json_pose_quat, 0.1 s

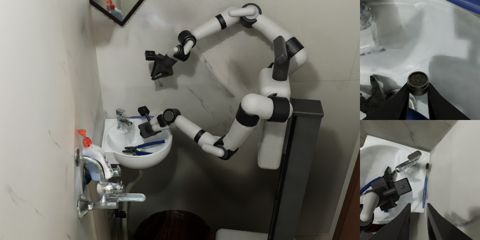R 520 -107 283, 64 0 -77, 32 -91 27, 19. L 577 -85 -21, 52 -46 -72, -72 -69 -7, 21. Camera 159 1513 1181, 12 -82 -56, -99 -15 0
{"right": {"position": [0.520, -0.107, 0.283], "rotation": [0.073, 0.918, 0.202, 0.334], "gripper": 0.019}, "left": {"position": [0.577, -0.085, -0.021], "rotation": [0.114, 0.849, -0.374, 0.354], "gripper": 0.021}}

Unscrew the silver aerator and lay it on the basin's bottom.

{"right": {"rotation": [0.074, 0.918, 0.202, 0.334], "gripper": 0.020}, "left": {"position": [0.580, -0.094, -0.021], "rotation": [0.086, 0.858, -0.386, 0.327], "gripper": 0.000}}
